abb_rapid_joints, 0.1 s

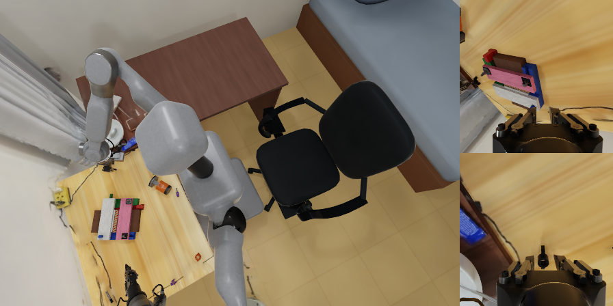R joints -96 -47 40 116 -6 10 -39, 431 -318 32, 24 -10 -96, 41 91 1, 31. L joints 89 40 -32 -109 54 -17 -32, 467 180 132, 31 -68 -67, 50 71 -49, 20. Camera -7 210 1188, -13 -28 -95, -90 43 0
T_ROB_R: MoveAbsJ [-95.6,-46.9,40.2,116.4,-6.4,10.4,-39.0], vmax, fine, tool0;
T_ROB_R: g_MoveTo 31.1;
T_ROB_L: MoveAbsJ [89.3,40.4,-31.7,-108.6,54.0,-16.9,-31.8], vmax, fine, tool0;
T_ROB_L: g_MoveTo 19.9;

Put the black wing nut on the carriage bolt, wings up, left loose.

T_ROB_R: MoveAbsJ [-99.6,-47.1,40.8,115.1,-7.4,8.3,-37.6], vmax, fine, tool0;
T_ROB_R: g_MoveTo 20.9;
T_ROB_L: g_MoveTo 19.7;
